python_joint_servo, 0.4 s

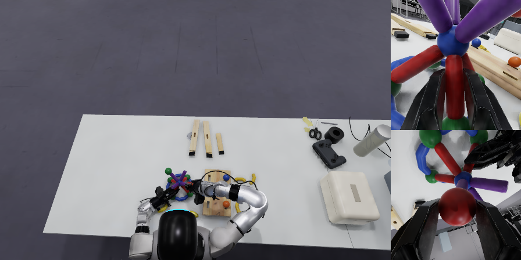R joints -84 -68 82 -32 -32 -18 40, 264 -24 140, 38 45 -81, -32 88 34, 33. L joints 5 10 0 5 -20 6 -58, 278 42 52, 56 -83 0, -78 -53 33, 17. Camera -103 -45 1184, 54 -1 -84, -1 -100 0
right.servo_j([-1.473, -1.184, 1.433, -0.550, -0.561, -0.312, 0.694])
right.gripper.move(0.033)
left.servo_j([0.085, 0.171, -0.004, 0.085, -0.343, 0.098, -1.007])
left.gripper.move(0.017)

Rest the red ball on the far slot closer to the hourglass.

right.servo_j([-1.536, -1.376, 1.389, -0.616, -0.465, -0.436, 0.678])
right.gripper.move(0.000)
left.servo_j([0.085, 0.171, -0.006, 0.086, -0.342, 0.097, -1.011])
left.gripper.move(0.000)
